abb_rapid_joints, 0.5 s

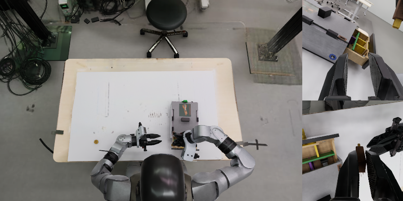R joints -39 -67 39 -20 -9 -42 65, 168 -80 164, -14 50 -85, 15 86 48, 10. L joints -18 34 -41 18 -43 -4 -57, 201 -10 99, 10 -99 -12, -89 -14 44, 24. Camera 65 38 1115, 31 -1 -95, -1 -100 1
T_ROB_R: MoveAbsJ [-38.6,-66.6,39.4,-19.6,-9.5,-42.1,64.6], vmax, fine, tool0;
T_ROB_R: g_MoveTo 9.5;
T_ROB_L: MoveAbsJ [-18.4,33.8,-40.9,18.1,-42.9,-4.4,-56.7], vmax, fine, tool0;
T_ROB_L: g_MoveTo 23.9;

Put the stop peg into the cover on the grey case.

T_ROB_R: MoveAbsJ [-48.2,-62.8,45.4,-23.0,-14.4,-31.9,79.2], vmax, fine, tool0;
T_ROB_R: g_MoveTo 0.0;
T_ROB_L: MoveAbsJ [-20.6,31.0,-42.7,20.9,-41.1,-1.2,-53.0], vmax, fine, tool0;
T_ROB_L: g_MoveTo 24.1;
